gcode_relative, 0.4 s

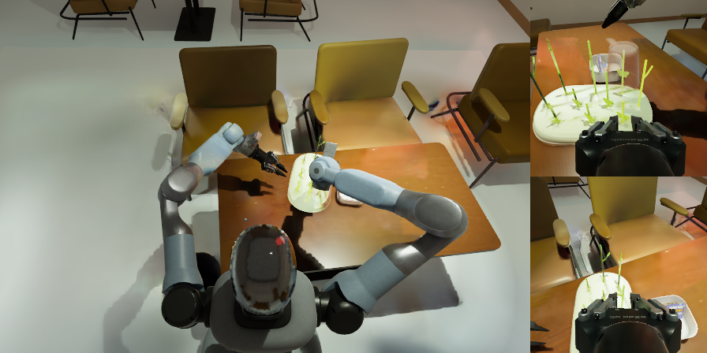R 582 -264 234, 66 -23 -71, -31 -95 2, 21. L 592 -98 134, -21 -76 -61, -96 27 0, 22. Camera -174 7 1234, 56 -1 -83, 0 -100 1

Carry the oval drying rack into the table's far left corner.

T1 G91 G1 X-0.1 Y7.2 Z1.2 A0.3 B0.0 C-6.4 S21.8
T2 G91 G1 X-1.5 Y-4.2 Z-5.6 A0.0 B0.1 C-0.6 S22.0
